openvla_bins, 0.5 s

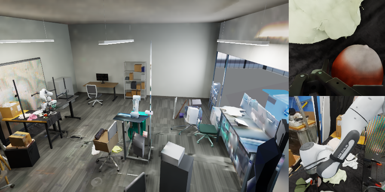R -2615 518 4243, -1 93 36, 90 -15 41, 88. Camera 1968, 0 -94 -34

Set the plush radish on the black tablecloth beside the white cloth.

128 128 128 129 127 128 255
